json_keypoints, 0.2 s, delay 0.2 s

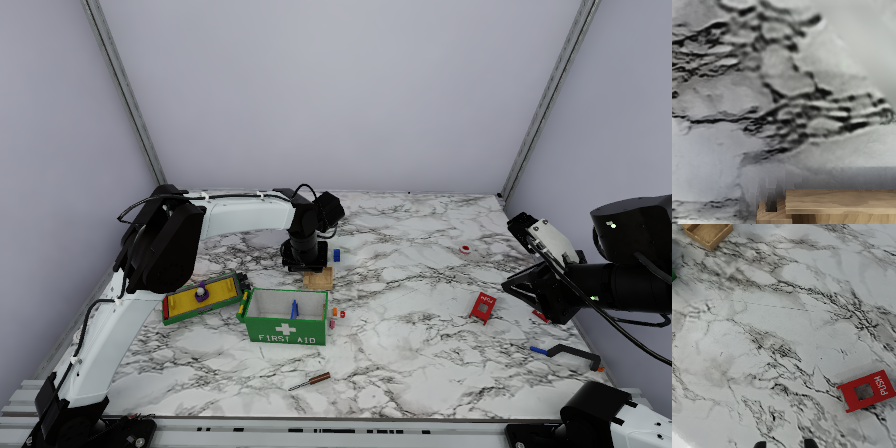R 162 -285 238, 58 43 -69, 60 -80 -1, 15. L 378 66 22, 26 0 -97, 0 -100 0, 34. Camera -175 -1 643, 76 0 -65, 1 -100 1
{"right": {"points": [92.6, -336.6, 320.7, 151.5, -270.4, 237.9, 172.5, -298.7, 237.7]}, "left": {"points": [346.6, 65.8, 137.5, 378.2, 38.7, 21.7, 378.0, 92.5, 21.6]}}

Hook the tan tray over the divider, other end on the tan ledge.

{"right": {"points": [92.6, -336.6, 320.7, 151.4, -270.3, 237.9, 172.6, -298.8, 237.7]}, "left": {"points": [346.6, 67.3, 134.6, 377.3, 40.4, 18.6, 377.3, 94.4, 18.6]}}
